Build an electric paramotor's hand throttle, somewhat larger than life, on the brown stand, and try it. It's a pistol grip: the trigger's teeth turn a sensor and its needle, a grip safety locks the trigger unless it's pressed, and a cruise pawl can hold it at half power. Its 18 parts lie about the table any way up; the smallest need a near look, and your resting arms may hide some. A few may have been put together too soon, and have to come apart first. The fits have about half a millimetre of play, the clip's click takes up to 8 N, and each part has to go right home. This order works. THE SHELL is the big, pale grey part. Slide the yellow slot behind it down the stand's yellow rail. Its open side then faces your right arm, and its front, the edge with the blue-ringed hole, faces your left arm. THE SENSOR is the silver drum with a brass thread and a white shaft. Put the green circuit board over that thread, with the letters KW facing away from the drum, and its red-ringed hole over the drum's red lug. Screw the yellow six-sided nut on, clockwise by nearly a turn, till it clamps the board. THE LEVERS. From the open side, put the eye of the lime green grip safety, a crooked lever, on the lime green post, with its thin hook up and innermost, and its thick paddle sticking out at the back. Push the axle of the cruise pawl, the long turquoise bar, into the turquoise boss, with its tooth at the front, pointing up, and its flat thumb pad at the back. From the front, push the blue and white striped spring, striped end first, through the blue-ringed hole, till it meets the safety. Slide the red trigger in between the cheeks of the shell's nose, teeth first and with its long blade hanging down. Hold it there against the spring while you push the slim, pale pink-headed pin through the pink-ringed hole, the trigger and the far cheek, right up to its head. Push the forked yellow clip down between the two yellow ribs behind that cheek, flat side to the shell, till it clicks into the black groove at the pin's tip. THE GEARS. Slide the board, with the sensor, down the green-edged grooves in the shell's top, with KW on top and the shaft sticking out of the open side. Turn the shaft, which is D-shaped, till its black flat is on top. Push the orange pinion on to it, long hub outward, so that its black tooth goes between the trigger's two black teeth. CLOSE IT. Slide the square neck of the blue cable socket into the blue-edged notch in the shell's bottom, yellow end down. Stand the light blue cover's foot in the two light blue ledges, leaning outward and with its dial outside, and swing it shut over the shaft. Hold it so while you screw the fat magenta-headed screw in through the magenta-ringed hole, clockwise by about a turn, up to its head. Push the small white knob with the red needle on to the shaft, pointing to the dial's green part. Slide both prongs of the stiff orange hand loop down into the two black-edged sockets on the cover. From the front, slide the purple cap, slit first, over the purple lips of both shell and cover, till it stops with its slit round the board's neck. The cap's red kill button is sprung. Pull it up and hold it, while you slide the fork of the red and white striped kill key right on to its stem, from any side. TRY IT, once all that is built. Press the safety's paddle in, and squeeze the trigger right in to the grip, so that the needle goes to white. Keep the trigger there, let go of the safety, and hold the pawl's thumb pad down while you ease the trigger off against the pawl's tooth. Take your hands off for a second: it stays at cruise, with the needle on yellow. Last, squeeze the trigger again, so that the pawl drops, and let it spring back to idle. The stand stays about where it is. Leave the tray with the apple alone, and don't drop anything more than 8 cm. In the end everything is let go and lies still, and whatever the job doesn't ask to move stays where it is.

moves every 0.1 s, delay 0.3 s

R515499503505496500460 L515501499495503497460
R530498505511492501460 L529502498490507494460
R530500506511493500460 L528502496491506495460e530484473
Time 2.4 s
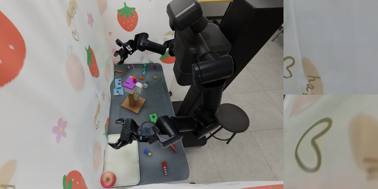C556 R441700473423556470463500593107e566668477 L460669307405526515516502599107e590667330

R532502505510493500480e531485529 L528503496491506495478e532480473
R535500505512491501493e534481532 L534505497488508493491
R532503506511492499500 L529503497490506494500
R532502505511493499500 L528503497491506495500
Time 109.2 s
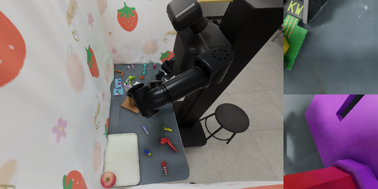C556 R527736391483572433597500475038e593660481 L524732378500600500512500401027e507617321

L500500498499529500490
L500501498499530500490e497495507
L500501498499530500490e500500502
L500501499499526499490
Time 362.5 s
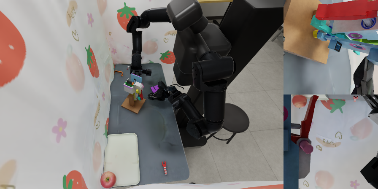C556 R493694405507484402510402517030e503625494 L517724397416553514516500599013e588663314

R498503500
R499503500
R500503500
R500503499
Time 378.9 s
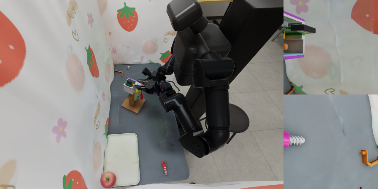C556 R501736438436571528540501592045e585662485 L494674391414526543545500589034e576645290

R500500500500500500479
R500500500500500500479
R500500500500500500479
hold
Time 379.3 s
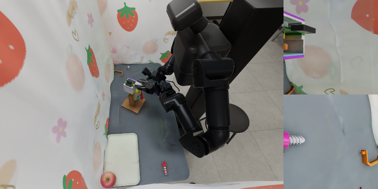C556 R501736439436571528540501592023e585662486 L494674391414526543545500589034e576645290

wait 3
R500485500502499501490
R500469500504497501490
R501472500508493503490
R502482499513490505490
R506488498515489505490
R505487497514488506490e505497502
R506488497514488505490e508497501
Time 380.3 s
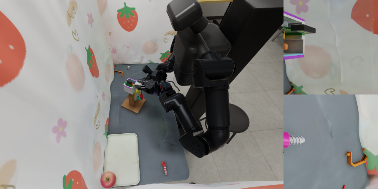C556 R501727439432566530534493594023e584661489 L494674391414526543545500589034e576645290

R510491497514490504490
R509490496515490505490
R509490496515489505490
R508490496514489505490e508497501
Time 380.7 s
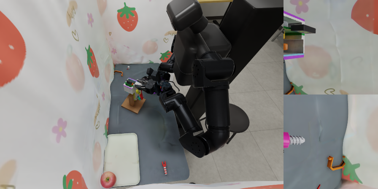C556 R503721438421553531520475595023e585660490 L494674391414526543545500589034e576645290

R508490496515489505490e511496499
R511492495514490504490
R509492493514489504490
R505491492515489505490
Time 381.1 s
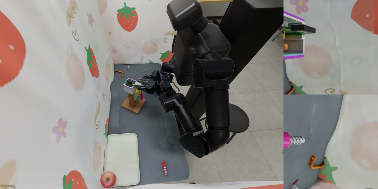C556 R506716436413540528508455589023e586659492 L494674391414526543545500589034e576645290

R503489491515489506490e504499498
R501490490514489505490e505500497
R503494490514490504490
R498493488514489505490
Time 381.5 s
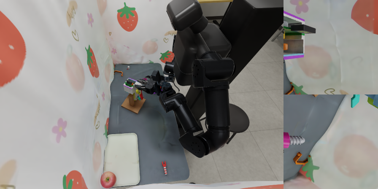C556 R508712433406527521499437578023e586658492 L494674391414526543545500589034e576645290

R495493488515489505490
R493493489515489506490
R493495488514489506490e489503501
R493496489515489506490e487503501
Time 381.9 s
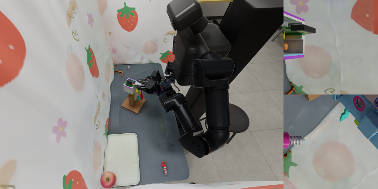C556 R508709429402517511493422562023e585659492 L494674391414526543545500589034e576645290

R494497489515489505490
R492496488514488505490
R491495488515488506490
R492495488515489506490
